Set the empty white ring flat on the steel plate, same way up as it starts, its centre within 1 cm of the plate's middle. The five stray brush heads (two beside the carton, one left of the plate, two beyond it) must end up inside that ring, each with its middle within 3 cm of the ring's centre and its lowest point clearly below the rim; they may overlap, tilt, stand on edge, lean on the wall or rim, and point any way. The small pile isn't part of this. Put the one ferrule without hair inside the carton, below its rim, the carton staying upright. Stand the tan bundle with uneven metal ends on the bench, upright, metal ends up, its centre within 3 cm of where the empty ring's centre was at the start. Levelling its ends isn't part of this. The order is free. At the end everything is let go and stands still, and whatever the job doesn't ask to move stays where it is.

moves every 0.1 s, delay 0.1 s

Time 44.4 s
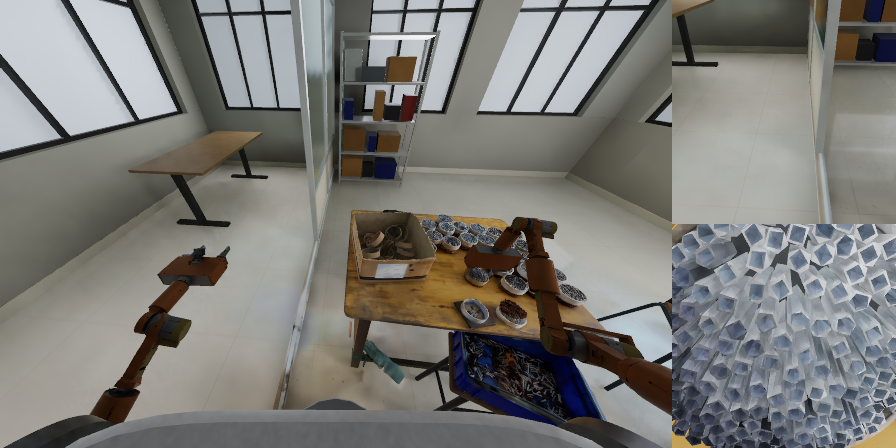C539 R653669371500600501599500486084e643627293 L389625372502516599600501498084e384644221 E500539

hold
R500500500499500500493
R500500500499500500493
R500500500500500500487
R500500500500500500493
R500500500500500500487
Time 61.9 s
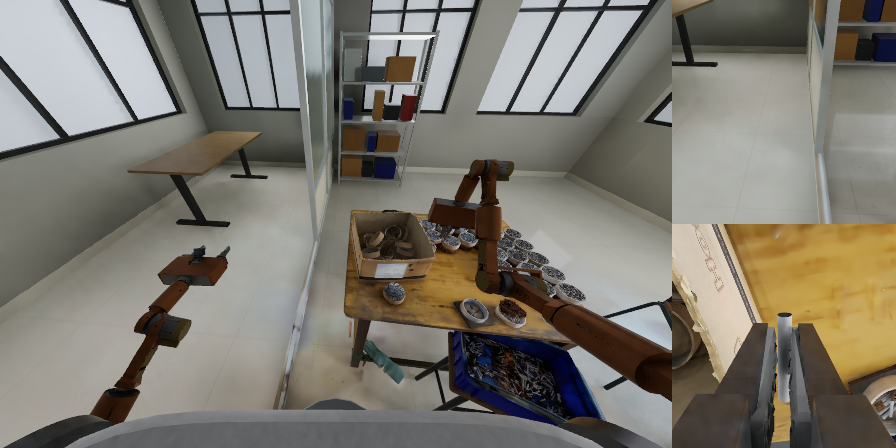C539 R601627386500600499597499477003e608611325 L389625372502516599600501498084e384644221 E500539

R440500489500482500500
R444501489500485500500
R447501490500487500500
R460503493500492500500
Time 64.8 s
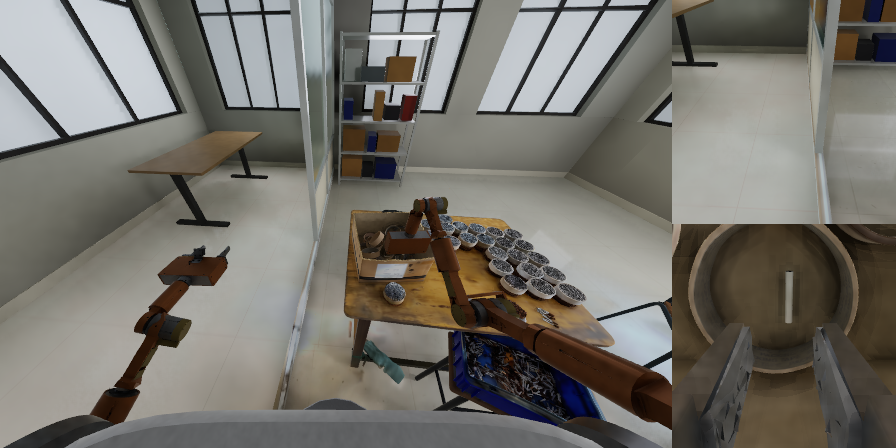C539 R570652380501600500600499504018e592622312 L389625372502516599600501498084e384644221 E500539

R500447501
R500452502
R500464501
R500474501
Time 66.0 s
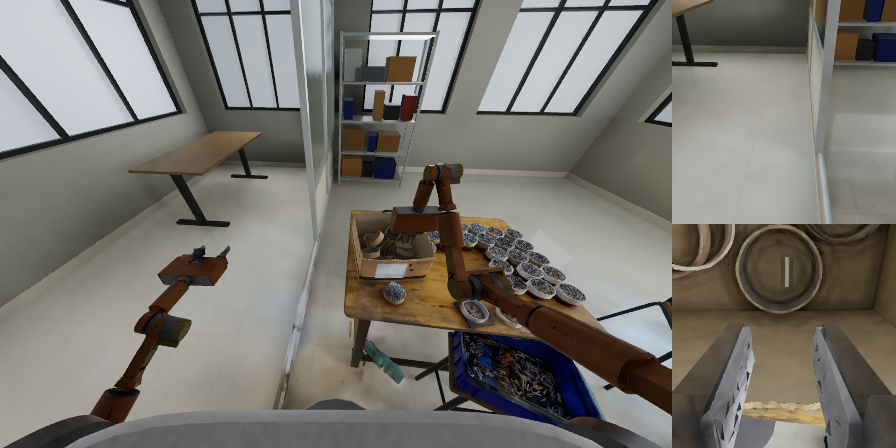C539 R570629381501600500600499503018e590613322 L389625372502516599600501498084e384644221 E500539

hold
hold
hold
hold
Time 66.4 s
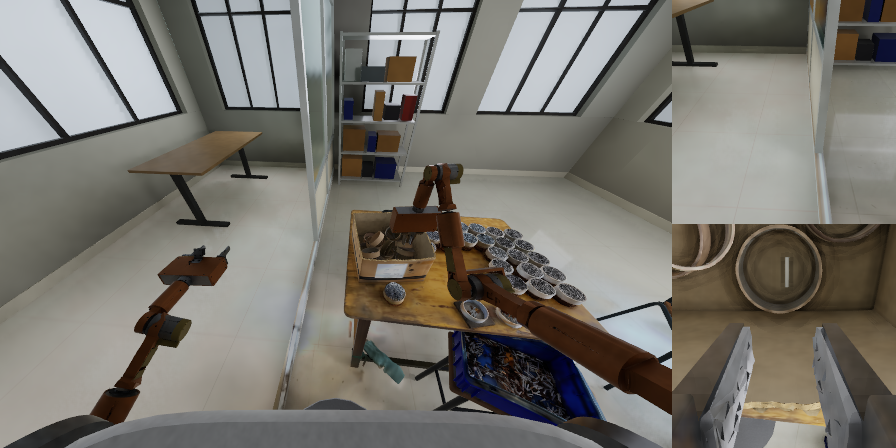C539 R570629381501600500600499503018e590613322 L389625372502516599600501498084e384644221 E500539

hold
hold
hold
hold
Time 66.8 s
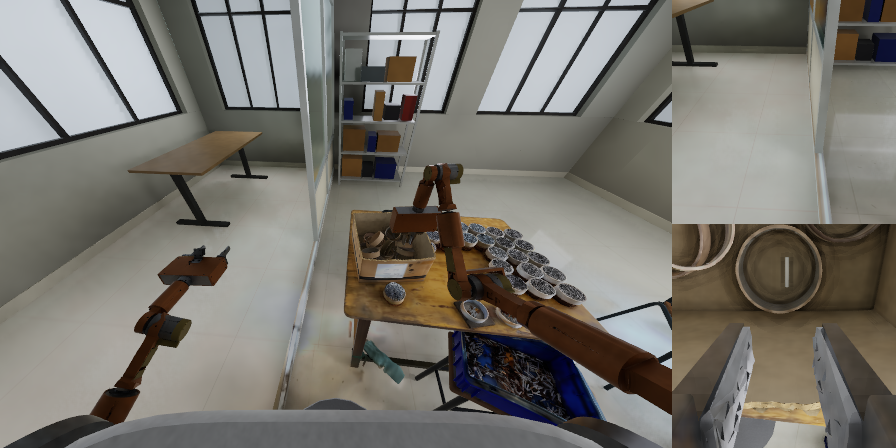C539 R570629381501600500600499503018e590613322 L389625372502516599600501498084e384644221 E500539

done
